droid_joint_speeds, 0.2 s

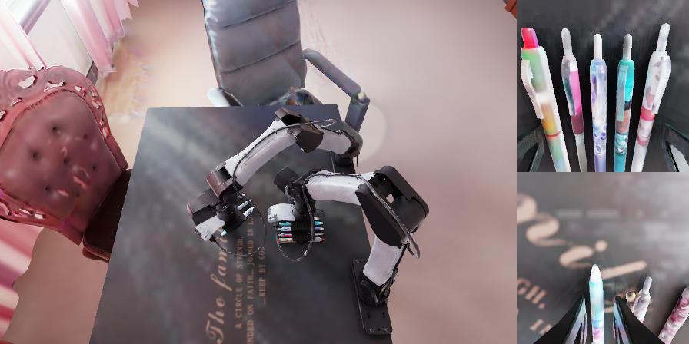R joints 32 139 115 -66 0 -13, 401 15 22, 1 0 -100, 70 -72 1, 25. L joints -50 99 54 -45 0 -50, 178 20 20, -1 1 -100, 0 -100 -1, 98. Camera 316 455 948, -1 -57 -82, -100 2 0

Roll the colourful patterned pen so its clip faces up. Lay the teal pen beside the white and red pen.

[-0.01, 0.00, 0.00, -0.01, -0.02, 0.01, 0.74, 0.00, -0.01, -0.03, 0.02, 0.00, 0.03, 0.14]
